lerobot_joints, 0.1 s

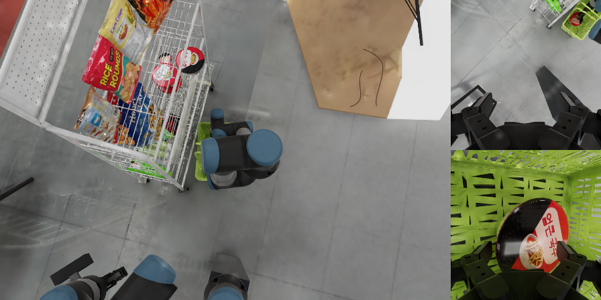R joints -249 91 -47 -103 -84 -262, 227 -405 -805, -10 52 -85, -16 83 53, 85. L joints -205 -117 115 -89 -90 18, 330 246 296, 0 0 -100, -68 -74 0, 85. Camera 61 18 1297, 5 -20 -98, -97 -25 0
{"right_j1.pos": -249.2, "right_j2.pos": 91.3, "right_j3.pos": -47.2, "right_j4.pos": -103.0, "right_j5.pos": -84.4, "right_j6.pos": -261.6, "right_grip.pos": 100, "left_j1.pos": -204.8, "left_j2.pos": -116.7, "left_j3.pos": 115.5, "left_j4.pos": -88.8, "left_j5.pos": -90.0, "left_j6.pos": 17.9, "left_grip.pos": 100}

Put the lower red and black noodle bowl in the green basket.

{"right_j1.pos": -248.9, "right_j2.pos": 91.1, "right_j3.pos": -46.8, "right_j4.pos": -99.5, "right_j5.pos": -84.0, "right_j6.pos": -261.6, "right_grip.pos": 100, "left_j1.pos": -204.8, "left_j2.pos": -116.7, "left_j3.pos": 115.5, "left_j4.pos": -88.8, "left_j5.pos": -90.0, "left_j6.pos": 17.9, "left_grip.pos": 100}
